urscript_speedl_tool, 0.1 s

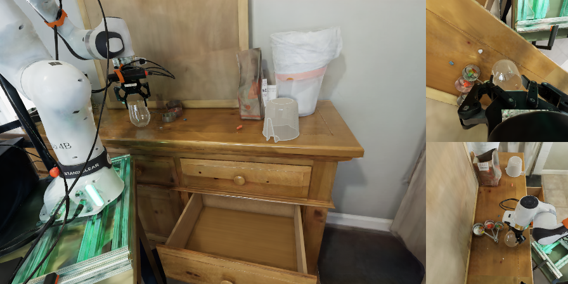R -370 252 902, -6 99 11, -97 -3 -24, 75. Camera 352, -5 46 89, 99 10 0

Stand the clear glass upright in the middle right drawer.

speedl(in_tool([0.022, -0.075, -0.163, 0.00, 0.00, 0.00]), a=5)
rq_move(151)
